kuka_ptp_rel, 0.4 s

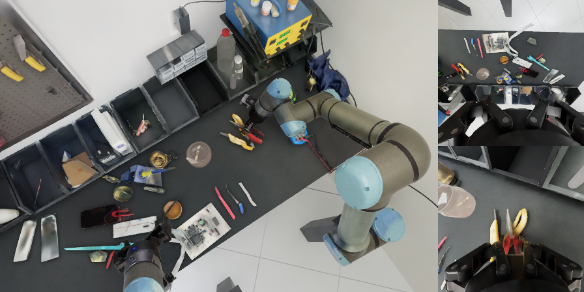R joints 84 -66 110 -136 -71 -212, 579 -142 40, 6 33 -94, 45 -85 -26, 40. L joints 72 -126 111 -104 -83 -16, 379 360 432, 48 -2 -87, -1 100 -2, 87. Camera 259 194 1305, 24 -15 -96, -53 -85 0

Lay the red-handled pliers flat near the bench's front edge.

R: PTP_REL {A1 0.19, A2 -1.86, A3 -0.58, A4 2.43, A5 -0.31, A6 0.42}
R: GRIP(0.0)
